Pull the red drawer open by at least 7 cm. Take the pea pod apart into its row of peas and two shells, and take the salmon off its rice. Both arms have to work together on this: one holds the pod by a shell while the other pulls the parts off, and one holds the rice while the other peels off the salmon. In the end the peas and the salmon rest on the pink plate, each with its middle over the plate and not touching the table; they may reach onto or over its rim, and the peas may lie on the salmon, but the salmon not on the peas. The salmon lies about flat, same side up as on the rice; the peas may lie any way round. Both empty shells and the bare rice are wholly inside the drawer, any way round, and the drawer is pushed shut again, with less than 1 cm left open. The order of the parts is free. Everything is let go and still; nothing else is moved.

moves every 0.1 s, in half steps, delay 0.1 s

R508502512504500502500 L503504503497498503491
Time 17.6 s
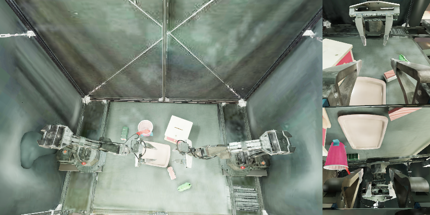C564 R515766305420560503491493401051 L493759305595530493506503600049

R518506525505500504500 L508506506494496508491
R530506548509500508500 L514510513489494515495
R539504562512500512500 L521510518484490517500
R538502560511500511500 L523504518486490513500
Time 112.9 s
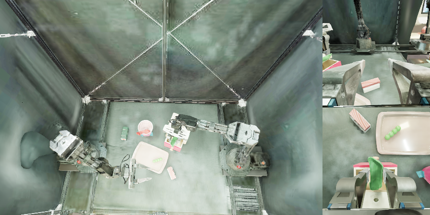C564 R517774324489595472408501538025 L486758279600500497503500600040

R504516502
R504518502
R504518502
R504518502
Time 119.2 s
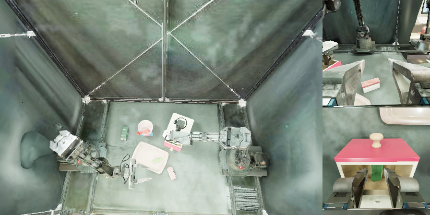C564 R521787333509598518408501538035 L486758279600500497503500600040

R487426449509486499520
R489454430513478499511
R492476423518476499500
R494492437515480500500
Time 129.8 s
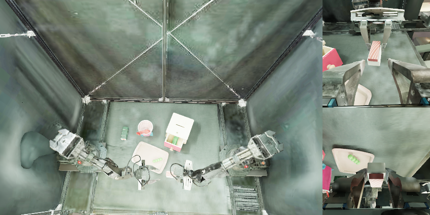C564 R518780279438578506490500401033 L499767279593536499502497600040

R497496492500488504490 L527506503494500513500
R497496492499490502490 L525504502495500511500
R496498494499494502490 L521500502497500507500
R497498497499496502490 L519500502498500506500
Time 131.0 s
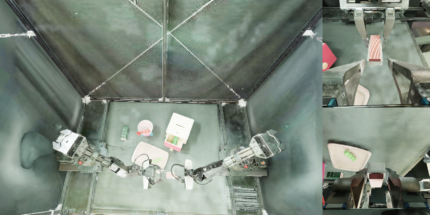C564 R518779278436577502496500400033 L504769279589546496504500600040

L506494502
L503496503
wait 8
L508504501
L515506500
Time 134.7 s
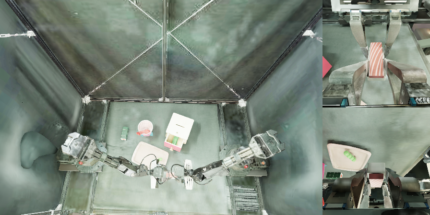C564 R518779278436577502496500400033 L513773279589546495505500600024

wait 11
L500496500
L497494501
L494488499
L491482501
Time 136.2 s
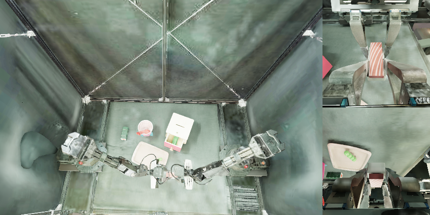C564 R518779279436577503496500400033 L513773279588547496505500600024

R507502499 L480474502
R512502497 L468468499
R533504494 L445470501
R550504495 L429478498
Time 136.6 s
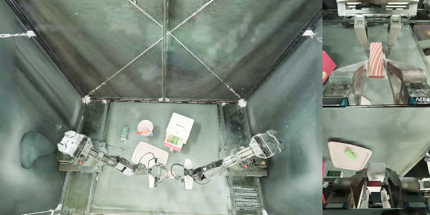C564 R520779278436576502496500400033 L507768281589546497504500600024

R551500502498506499490 L420498505497496501490
R545498511496512498490 L419514515496488500490
R533500510497510497490 L442518514497490501490
R519498517495516496490 L450528524497486503490
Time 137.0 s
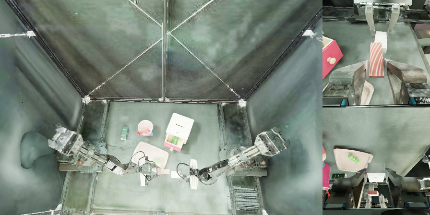C564 R526777280436577505490498401033 L496769284589546502497502600024

R509496524492522494490 L450542535496480505490
R507494525492524494490 L452544540496476505490
R500488526491526496490 L451548542497476503490
R496484531488530497490 L450552546498476504490
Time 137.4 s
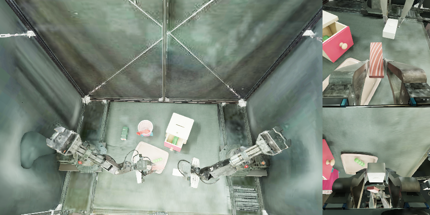C564 R527777283439579509477493403033 L489775292587547514481507598024

R493484532488530497490 L448558550500474504490
R493482532488530497490 L448560550503474503490
R494482530489530495490 L448560550505474504490
R494484530489530495490 L446560551507476505490
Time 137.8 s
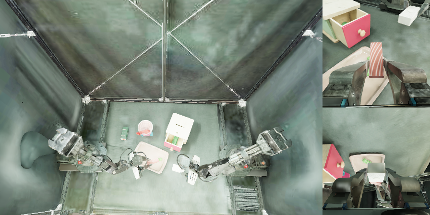C564 R526774287443581514461488409033 L481784302583547529464507593024

R495488522493522497490 L460544533505486504490
R494490524493522497490 L462542534509486504490
R493490525489526495490 L454548541511482505490
R494492530489528495490 L454548541511482505490
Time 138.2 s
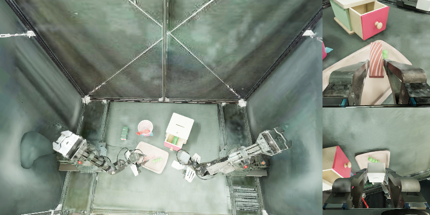C564 R526772290446583516450484415033 L477789308580547538454505589024

R494490534487534494490 L459542535509486504490
R493486536483538493490 L467536527509490504490
R491484542482540492490 L476526516507496505490
R491484542482542492490 L482516507505500504490
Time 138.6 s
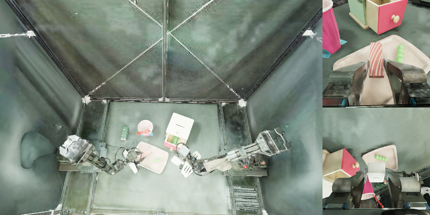C564 R525770295453586519433479429033 L472794313576545547447502585024

R493486543482542492490 L487510501
R493488541481542489490 L487512501
R493492541481542489490 L487512499
R493498541481542488490 L487510499
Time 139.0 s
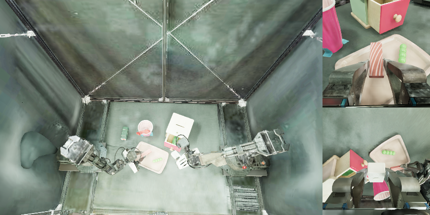C564 R523767302462590520416476451033 L472795313576545547447501585024

R493502541481540488490 L492506499
R493504543480540487490 L494504499
R493504543480540487490 L497502501
R493504541480540487490
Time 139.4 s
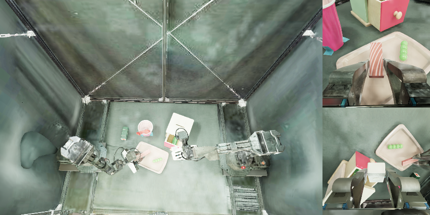C564 R522767309475595516405479479033 L471795313576546547447500585024

R493504541480540487490
R492504540480538487490
R493506541478538486490
R493504541478538486490
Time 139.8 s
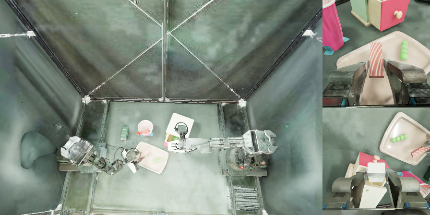C564 R521768315484598509401484501033 L471795313575546547447500585024

R493504541477538488490
R495502537479534489490
R497502527484526491490
R499502523486520492490
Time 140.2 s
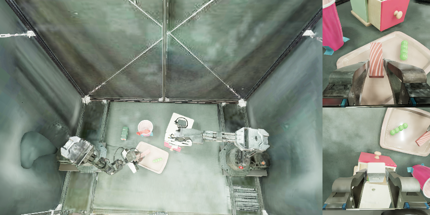C564 R519769321492600499403492523033 L471795313575546547447500585024

R497500518487518494490
R498500519489518495490
R498500519489516495490
R499500513491512496490
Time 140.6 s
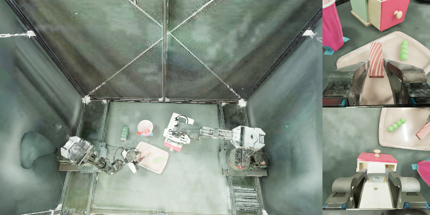C564 R518769324494600494405497532033 L471795313575546547447500585024

R500498515493512497490
R498498514493512497490
R500500511493510497490
R501498507496506498490
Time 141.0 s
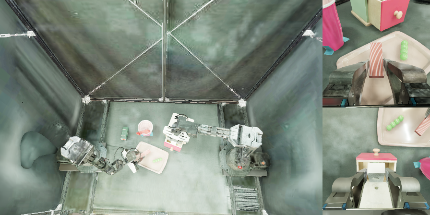C564 R518769326496599491407499537033 L471795313575546547447500585024

R503498503
R502496501
hold
hold
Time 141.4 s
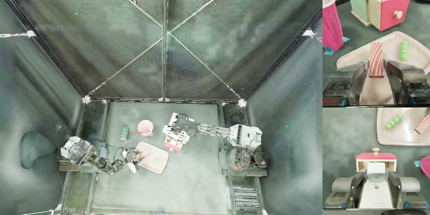C564 R518769326496599490407500538033 L471795313575546547447500585024

hold
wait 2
R504512500499500497490 L503502499
R506528501500500496490 L503504499
R506542501 L503508499
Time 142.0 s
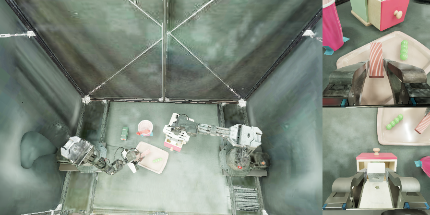C564 R518770326496599490407500538033 L471796313575546547448500585024

R507552499 L501510498
R507554503 L501512498
R510556507 L501512498
R514552513 L503514497
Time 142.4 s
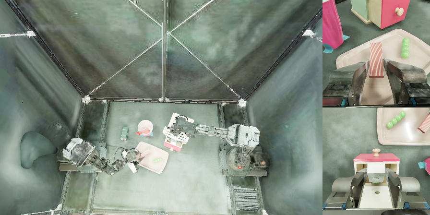C564 R518778327496599490408501539033 L470798313575546547447499585024

R517548522 L501514498
R518546525504498495490 L502512496
R519544526510498491490 L504510495
R518540519521498487490 L503510497
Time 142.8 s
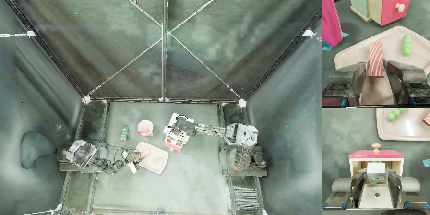C564 R520784332498600494408501539033 L470801313575547547447499585024

R514534513530498485490 L506508496
R512532507537496481490 L506508496
R511530500537494481490 L506508496
R509522499525494487490 L506504496
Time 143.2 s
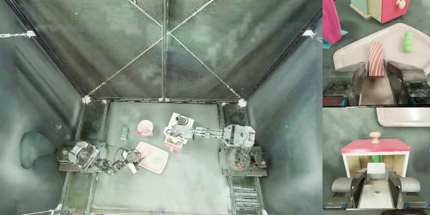C564 R521788334506599513408501540033 L470802314575547547448499585024

R511520500523494486490 L507502494
R510524502526496485490 L507504494
R510522498526496485490 L507504494
R502514496524496489490 L506504496
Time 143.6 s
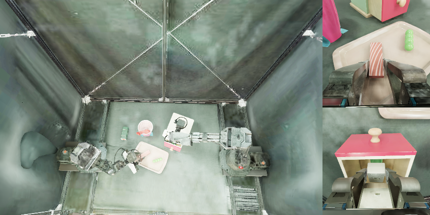C564 R522790335512596527408501540033 L470804314575547547448499585024

R498510499524496491490 L505504498
R497508501516496494490 L505502498
R496502498509494495490 L503500497
R499502497503496497490 L505498498
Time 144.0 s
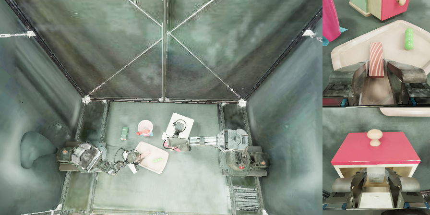C564 R522791336516592536408500540033 L470804313575547547448499585024

L503500499
R500502496 L503498497
R500502496 L505498498
R500502496 L503498497
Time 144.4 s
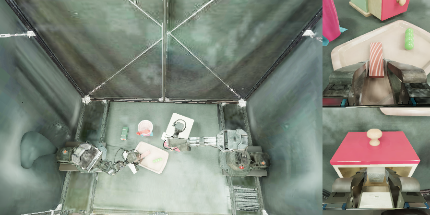C564 R522791336516592536408500539033 L470804313575546547448499585024

L503498497
hold
hold
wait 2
R500500500500500500514 L499500502500500500514
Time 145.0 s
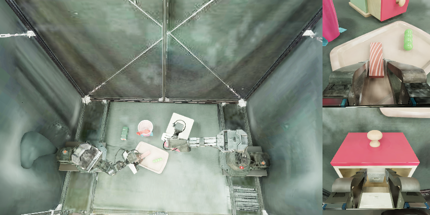C564 R521791335516592537408500538034 L470804313575546547448500585025

R502502501501500498505 L500500500500500500512
L500500500500500500508
hold
hold
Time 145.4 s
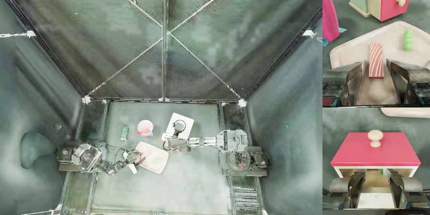C564 R522791335516591537408501538038 L470804313575546547448500585034

hold
hold
hold
hold
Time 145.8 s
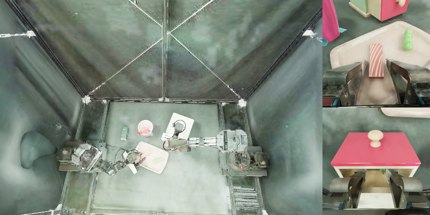C564 R522791335517591537408501538038 L470804313575546547448500585034

R500498500 L500498500
R498496499 L498496499
R496484494 L493484497
R494470489 L488468493
R489446480 L485456485
R486426477498502504500 L482448481
R491426492495510507468 L505460467496500498517
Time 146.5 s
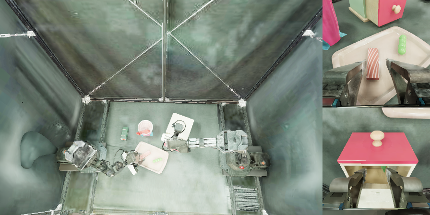C564 R521785332519591537408503540031 L469796309576546546448500585038

R499434508491520507468 L528474455493500495516
R500456515493516506481 L528486466495500496509
R506472531493518506500 L539494465498498495500
R509480539491522507500 L553502457498498495500
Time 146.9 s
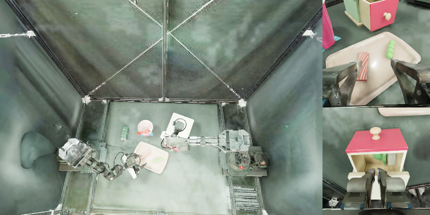C564 R521780333521593532412504547002 L474793304577545545447504585050

R514480548491528507500 L563504449498498495500
R517482553490530509500 L566504448499494497500
R517484553490530509500 L567504450500490500500
R514484548491530507500 L564502453500488500500
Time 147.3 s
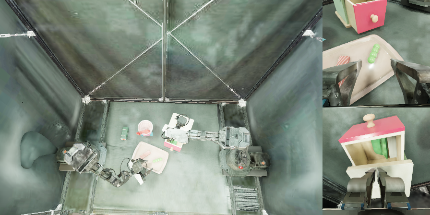C564 R525779342524595521422506562002 L486794294575544548444505583050

R518484555488534508500 L566502472499480502500
R520486561485538509500 L570502489500474504500
R525490569483542508500 L566502524497466507500
R527494570483542508500 L558502558496460509500
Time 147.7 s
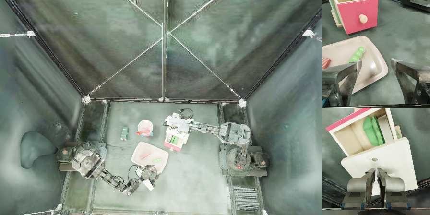C564 R528777351523597508437509577002 L497795293565548559432502573050

R516494548489528506500 L538500553495470507500
R515494546491528507500 L536498557493472506500
R514494548488530508500 L542496559492470508500
R514494543491526507500 L536496553493474506500
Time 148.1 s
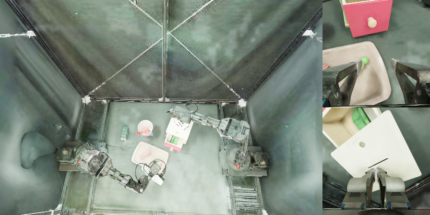C564 R531777359521598498450513586002 L503796302551553568420500560050

R519494552490528509500 L537496561491472505500
R518494555487532510500 L542498564488472508500
R513494547490528509500 L539496556489476506500
R520494559490530509500 L538494560489476504500
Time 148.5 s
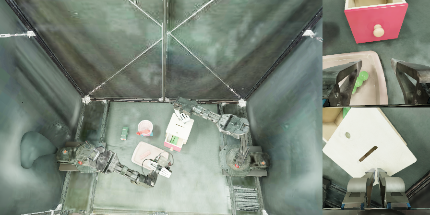C564 R534777367516598488465517592002 L508797312536560571412498547050

R523492564486534512500 L537496555488476503500
R526490572485540515500 L532492542490482502500
R532492583485542515500 L523490534494488499500
R530492582484542517500 L514490517496496498500
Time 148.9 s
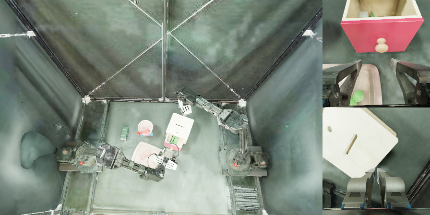C564 R539776379506597477485523596002 L512798318528564571407498538050

R529492580484540517500 L511488509
R522504561480536515500 L511488505
R518514545477532514500 L511488505
R508536512468524508500 L511488505
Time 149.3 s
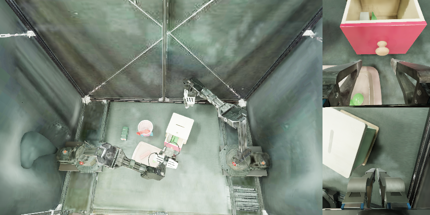C564 R542778388494594467501533594002 L512798318527565571408497538050

R498548488463518506500 L511488505
R492554473462514503500 L508488506
R489550469466514503500 L507490505
R492538477472512503500 L506492502
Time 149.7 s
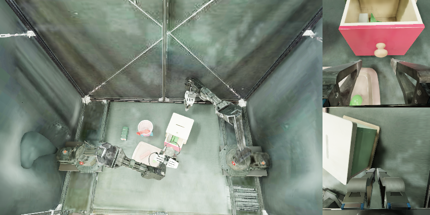C564 R541789384489584446509555583002 L513797319528565571408498538050

R495530481477510503500 L502494501
R501528483480508502500 L502496501
R502524486482508501500 L500496500
R501518487485508500500 L500496500
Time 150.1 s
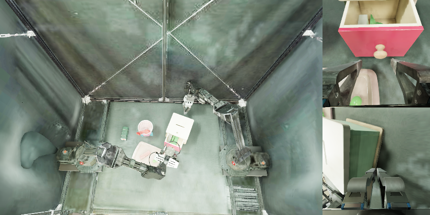C564 R540794381488578439511562577002 L513797319528564571408498538050

R502512490487508501500 L500496500
R502508494488506502500 L501496498
R504508495489506500500 L501496498
R502506496491506501500
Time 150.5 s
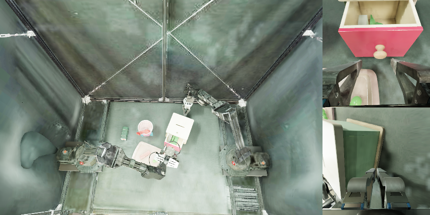C564 R540797379487574434513567573002 L513797319528564571408498538050

R500506496490506502500
R499504497492506503500
R502500501495506502500
R503496503497506501500
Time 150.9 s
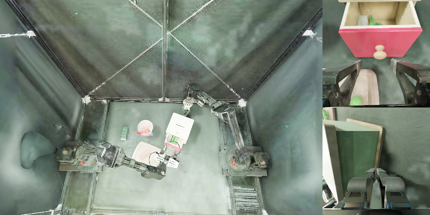C564 R540799377487572432514570570002 L513797319528564571408498538050

R505494504
R503494503
R503494503
R503494503
